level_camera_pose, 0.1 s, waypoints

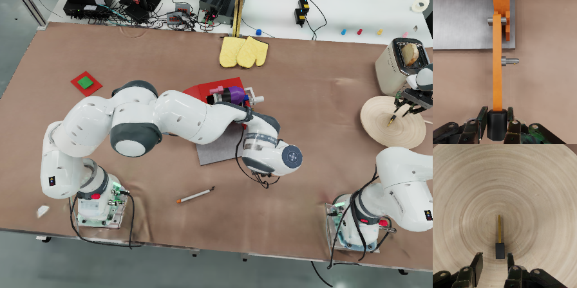R 886 1042 689, -5 99 -14, -77 5 63, 31. L 210 1049 391, -7 97 22, 97 2 24, 26. Camera 1110, 1 90 44, 100 -1 0
R721760422495599486423505563031 L552762348493597522597502524026

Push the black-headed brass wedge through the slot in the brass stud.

R721761423493599485423504564032 L553762349494597524598501522000
